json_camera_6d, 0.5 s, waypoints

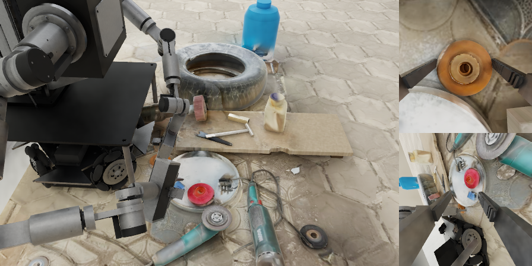R -66 167 996, 29 12 95, -29 96 -3, 45. L -169 112 1350, -38 68 63, 12 -64 76, 91. Camera 970, 0 -77 -64
{"right": {"position": [-0.066, 0.167, 0.996], "rotation": [0.912, 0.262, -0.315, -0.287, 0.957, -0.033], "gripper": 0.045}, "left": {"position": [-0.169, 0.112, 1.350], "rotation": [-0.918, -0.364, -0.158, 0.124, -0.641, 0.758], "gripper": 0.091}}

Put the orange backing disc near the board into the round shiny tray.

{"right": {"position": [-0.065, 0.166, 0.996], "rotation": [0.912, 0.259, -0.319, -0.285, 0.958, -0.035], "gripper": 0.045}, "left": {"position": [-0.161, 0.112, 1.349], "rotation": [-0.923, -0.356, -0.147, 0.125, -0.639, 0.759], "gripper": 0.088}}
